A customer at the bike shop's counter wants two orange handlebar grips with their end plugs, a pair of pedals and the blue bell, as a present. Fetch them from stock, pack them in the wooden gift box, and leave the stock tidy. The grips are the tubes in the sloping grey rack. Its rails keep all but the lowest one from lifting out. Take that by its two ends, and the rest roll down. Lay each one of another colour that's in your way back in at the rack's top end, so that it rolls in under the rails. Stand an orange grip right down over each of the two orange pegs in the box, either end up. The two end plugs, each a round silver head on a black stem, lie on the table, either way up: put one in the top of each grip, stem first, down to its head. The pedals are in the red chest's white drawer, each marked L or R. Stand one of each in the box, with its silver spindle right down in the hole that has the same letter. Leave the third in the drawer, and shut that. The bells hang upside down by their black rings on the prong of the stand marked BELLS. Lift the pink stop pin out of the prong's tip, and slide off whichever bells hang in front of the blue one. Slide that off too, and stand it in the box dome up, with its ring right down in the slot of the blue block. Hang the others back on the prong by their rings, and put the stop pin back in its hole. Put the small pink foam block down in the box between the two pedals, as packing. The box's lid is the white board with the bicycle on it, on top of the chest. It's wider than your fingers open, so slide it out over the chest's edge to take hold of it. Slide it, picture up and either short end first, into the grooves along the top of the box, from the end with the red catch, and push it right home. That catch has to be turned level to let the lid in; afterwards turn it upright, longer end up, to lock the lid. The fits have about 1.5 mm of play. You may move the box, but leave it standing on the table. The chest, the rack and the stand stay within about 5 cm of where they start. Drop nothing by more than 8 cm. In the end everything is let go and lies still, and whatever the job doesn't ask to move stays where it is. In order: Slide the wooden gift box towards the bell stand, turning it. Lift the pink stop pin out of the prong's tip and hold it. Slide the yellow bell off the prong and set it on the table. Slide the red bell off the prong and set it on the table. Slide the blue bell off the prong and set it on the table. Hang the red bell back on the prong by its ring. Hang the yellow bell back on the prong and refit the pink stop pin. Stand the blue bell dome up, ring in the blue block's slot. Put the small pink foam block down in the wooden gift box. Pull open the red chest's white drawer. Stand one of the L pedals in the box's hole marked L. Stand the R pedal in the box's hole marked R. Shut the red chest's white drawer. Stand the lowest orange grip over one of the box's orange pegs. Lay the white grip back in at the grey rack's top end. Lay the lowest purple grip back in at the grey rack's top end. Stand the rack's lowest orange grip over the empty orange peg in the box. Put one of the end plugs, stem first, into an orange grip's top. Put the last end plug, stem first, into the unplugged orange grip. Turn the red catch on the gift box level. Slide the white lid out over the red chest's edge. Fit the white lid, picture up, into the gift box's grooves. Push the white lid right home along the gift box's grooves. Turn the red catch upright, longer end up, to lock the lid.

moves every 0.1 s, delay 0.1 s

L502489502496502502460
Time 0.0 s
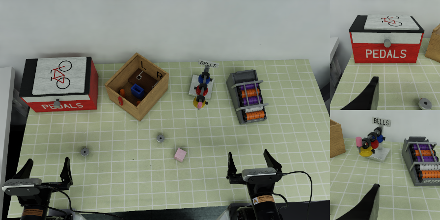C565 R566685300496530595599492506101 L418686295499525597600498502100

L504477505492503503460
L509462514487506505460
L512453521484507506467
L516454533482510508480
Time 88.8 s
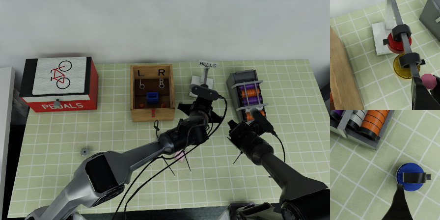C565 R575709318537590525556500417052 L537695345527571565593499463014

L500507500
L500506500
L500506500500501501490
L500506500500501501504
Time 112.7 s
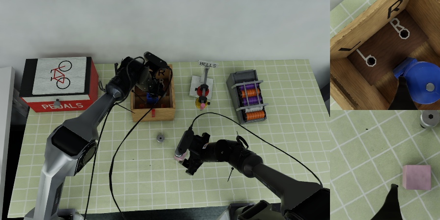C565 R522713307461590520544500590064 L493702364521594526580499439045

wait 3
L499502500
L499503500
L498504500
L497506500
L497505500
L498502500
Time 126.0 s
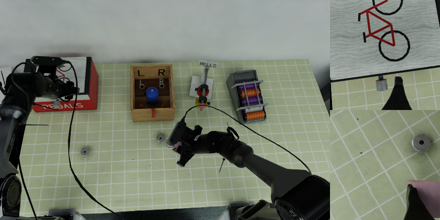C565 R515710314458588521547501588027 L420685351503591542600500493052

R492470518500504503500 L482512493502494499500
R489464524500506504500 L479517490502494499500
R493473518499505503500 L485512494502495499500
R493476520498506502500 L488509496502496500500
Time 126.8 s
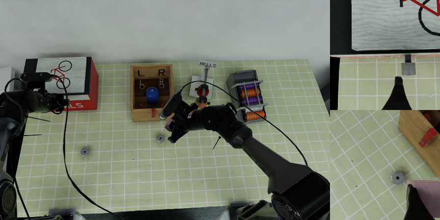C565 R508693327456586524555505583027 L410695345498591542600500504052

R493486529497510499500 L495502500502499500500
R490484536497512499500 L496503500502499499500
R493488526497509499500 L498501501
R492492527498510499500 L499499502
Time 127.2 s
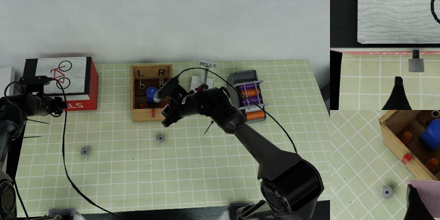C565 R505688338460587527564506577027 L409697344498591542600500505052

R490494531498511498500 L500497503
R487494538498514498500 L500497503
R491496527498510498500 L499497503
R491499527499512499500 L499497503
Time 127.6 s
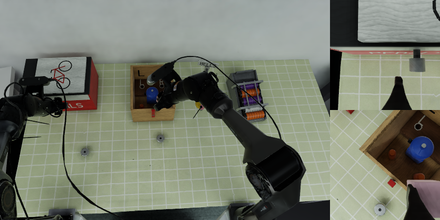C565 R501686349465589530573505568027 L409697343498591542600500505052

R489501531500513498500 L500497503
R486501535500515499500 L500497503
R487503538501517499500 L500497503
R488504539501519499500 L500497503
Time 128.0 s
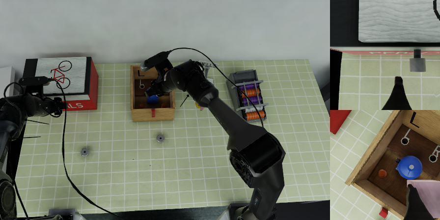C565 R497687359472589535582504557027 L409697343498591542600500506052

R490503531501516500500 L500497503
R492503530502517500500 L500497503
R493501531503519501500 L500497502
R495506530504519501500 L500498502
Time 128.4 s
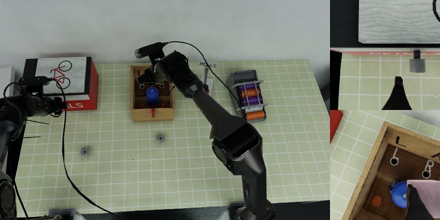C565 R493689371480589541592502540027 L409697344498590543600499505052

R498513526503518501500 L500498501
R499522516501512499500
R499525509499506499500
R499522503
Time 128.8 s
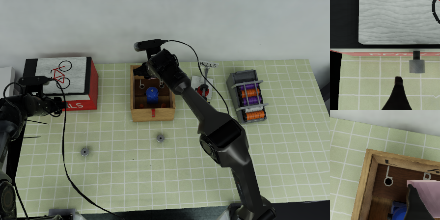C565 R493695378488588546597501523027 L409697344498590543600499505052

R498517502499500499500
R497514502
R498513502
R498511502500500500500
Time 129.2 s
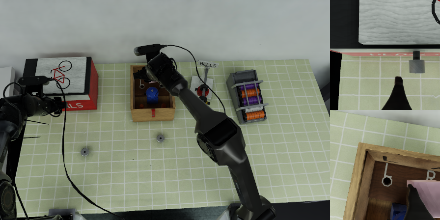C565 R493700378490589544598500522027 L409697344498590543600499505052

R497510502
R498507501
R498506501
R498506501500500501500
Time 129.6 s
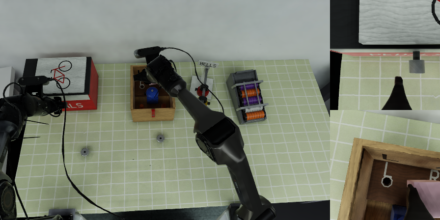C565 R493704379491590543598499522027 L409697344498590543600499505052

R498507501
R498505501
R498502501
R498501501
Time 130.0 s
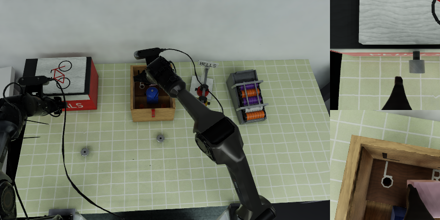C565 R493706379491590543598499522027 L409697344498590543600499505052

R498500501
R498500501
R498500501
R498500501
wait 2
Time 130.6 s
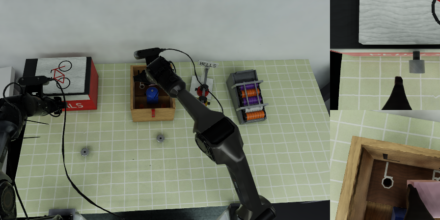C565 R492706379491590543598499522027 L409697344498590543600499505052

hold
R499503500
R499506499500499500500
R499508499
R500509499
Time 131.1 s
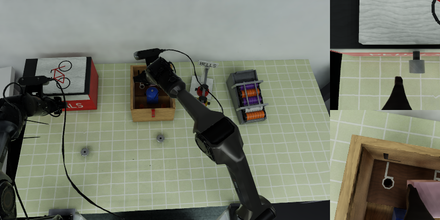C565 R492707379491590543598499522027 L409697344498590543600499505052

R500508499499500499500
R500507500
R500503500
hold
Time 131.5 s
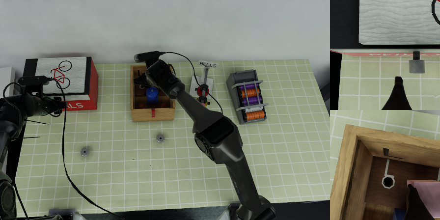C565 R492710378491590542597499522027 L409697344498590543600499505052

R500499501
R500500501
R499501501
R499502501
R499504501
R500506501
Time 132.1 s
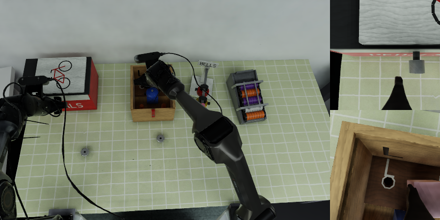C565 R492712378491590542598499522027 L409697344498590543600499505052

R500505500
R500503500
hold
hold
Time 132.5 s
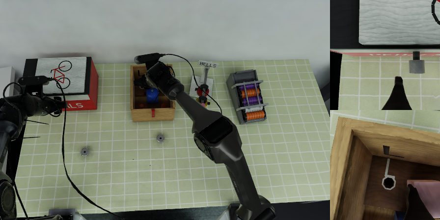C565 R492713378491590542598500522027 L409697344498590543600499505052

hold
R500500501501499500512 L500508505
R500500500501499500512 L500515509
R500500500500499500507 L500522511
L501526511
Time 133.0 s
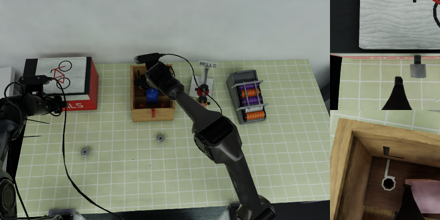C565 R492713379491590543597499522038 L408698346498589545600499506052

L501523508
L502520505
R500490499 L502514502
R500481499 L503511499
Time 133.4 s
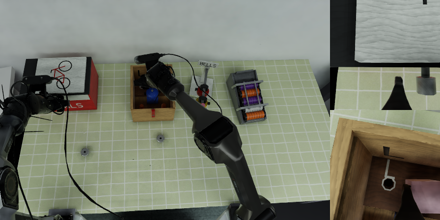C565 R492713379491590543597499522038 L408703349498589545600499506052

R500467499501500500500 L503509498498500500460
R501457499502500501500 L503508497498500501460
R501463499 L502508497498500500475
R501463498 L500508496497500501493
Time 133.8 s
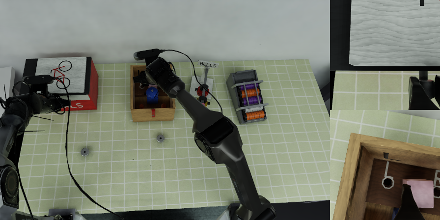C565 R492706379491590543597499522038 L408703350498589546600499506020

R501464497502500501500 L500508496497500501493
R502469497 L500508496498500501493
R501473497 L500508496
R500480497 L500508496
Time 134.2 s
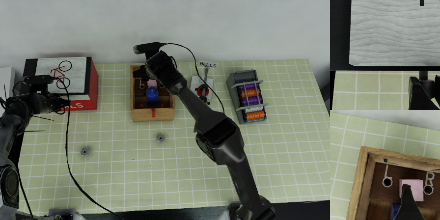C565 R492698379491589544598499522038 L408703350498589546600499506020

R500486497 L500508496
R500489497 L501509486
R499490498 L501509476
R499490498 L501509465497500500490
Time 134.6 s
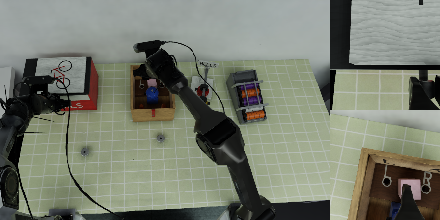C565 R493696379491589544598499522038 L408703349497588547600500506020

R500490498 L501509459496500499490
R499490498 L501509457495500499490
R499490498 L501509457495500499490
R500490498 L501509456495500499490
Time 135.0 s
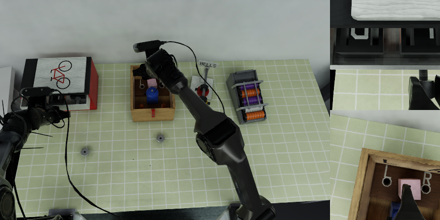C565 R493696379491589544598499522038 L409703340497588547600500506020

R500490498 L501509455495500499490
R499490498 L501509457495500499490
R499490498 L501509459495500499490
R500490498 L501509466495500499490
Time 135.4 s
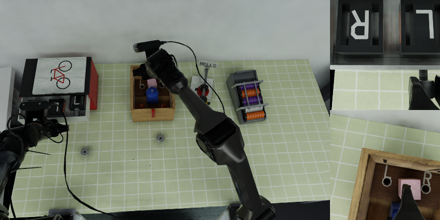C565 R493696379491589544598499522038 L410703328497588547600500506020

R500490498 L501509472495500499490
R499490498 L501509481495500499490
R499490498 L500508486495500499490
R499490498 L500508489495500499525
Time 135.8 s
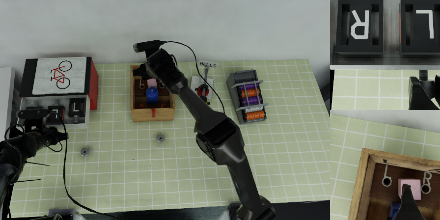C565 R493696379491589544598499522038 L410703322497588547600500506020

R500491498 L500508489495500499525
R499491498 L501508490496500499517
R499492498 L501504494
R500493498 L501503496
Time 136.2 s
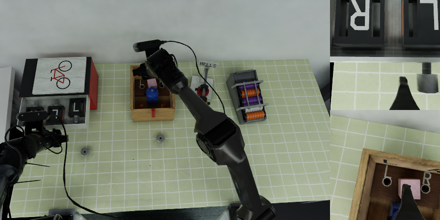C565 R493696379491589545598499522038 L410705320497589545600500506043

R500493498 L501501497
R500493499 L501501497
R500494499 L502491492
R500495499 L502480488
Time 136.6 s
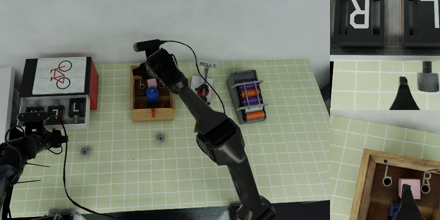C565 R492695379490589545597499522038 L410705319497589545600500506043

R500495499 L505469495497501499519
R500495498 L508463505497501499519
R500495499 L508467509497501499510
R500495499 L511469514496501499500
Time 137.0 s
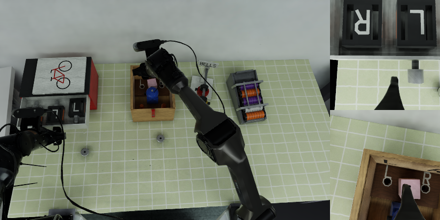C565 R492695379490589545597499522038 L411697319498590544600499506061

R500495499 L513470518495502499500
R500495499 L513473519495501500500
R500495499 L512476517495501500500
R500496499 L511480513495500500500
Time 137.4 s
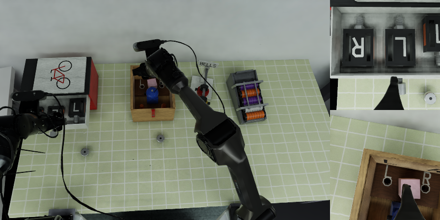C565 R492695379490589545597499522038 L414686327499590543600499505061

R500496499 L510482511495500500500
R500496499 L508488507496500500500
R500496499 L507490505496500501500
R500495499 L506492504497500501500
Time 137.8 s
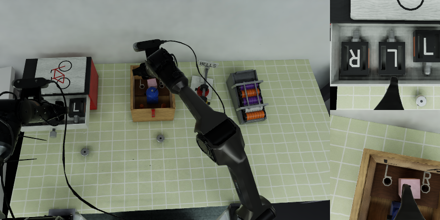C565 R492695379490589545597499522038 L417680331499591541600499506061

R500496499 L506492503497500501500
R500496499 L505493503
R500496499 L505494502497501500500
R500496499 L504494502497501500500
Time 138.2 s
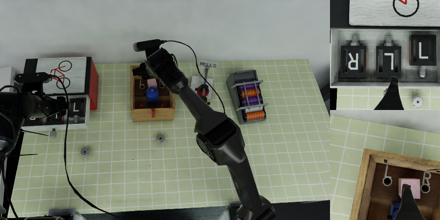C565 R492695379490589545597499522038 L418677334498592540600499506061

R500496499 L504494502497500500500
R500496499 L504495501
R500496499 L503498499
R500498499 L502500498
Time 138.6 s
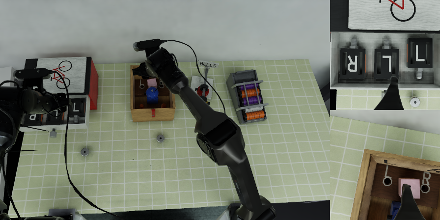C565 R492694379490589545597500522038 L419675335498592539600499507061

L502500498
L502500498
L501500498
L501501498
L501501498
L501501498
L501501498
L501501498
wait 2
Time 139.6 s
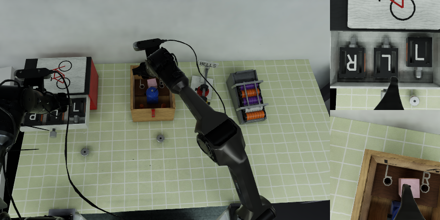C565 R492694379490589545597500522038 L420675335498593538600499507061

hold
hold
hold
L503510504496501500500
L507520508492501500500
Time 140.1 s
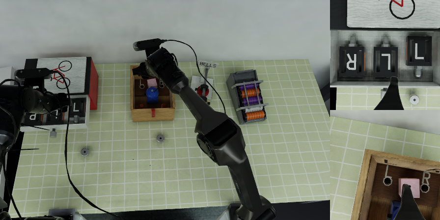C565 R492694379490589545597500522038 L420675335498593537600499506061

L509528509489500500500
L509528508489500500500
L508524506491499500500
L506516504494499500500
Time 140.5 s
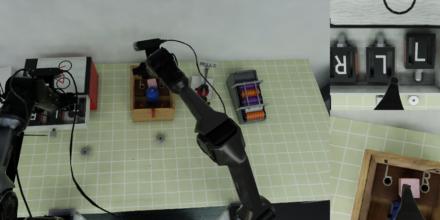C565 R492694379490589545597500522038 L422684337499597526600500505061

L504513503495499499500
L503511503496500499500
L503510502496500499500
L504509502497500500500
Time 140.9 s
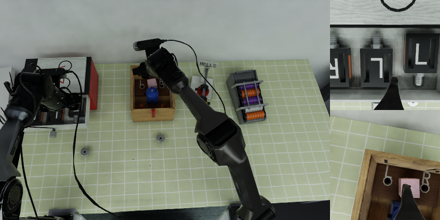C565 R492694379490589545597500522038 L423688339499598521600500506061

L504508501497500500500
L504508501497500499500
L503508501497499499500
L503507500
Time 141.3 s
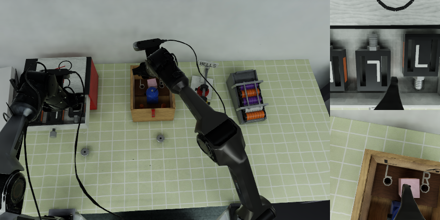C565 R492694379490589545597500522038 L424691340499599517600501505061

L502504500
L502501499
hold
hold
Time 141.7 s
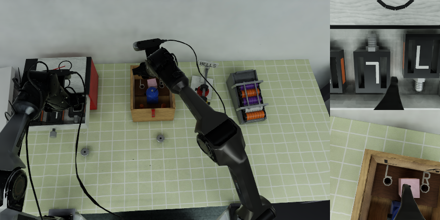C565 R492694379490589545597500522038 L425693340498599516600501505061

hold
R496491490498498504510 L502505500
R492482480496496507510 L503510501
R488474472495494510505 L502512502
R487470469495493511500 L502513502
R487470467495493511500 L502513502
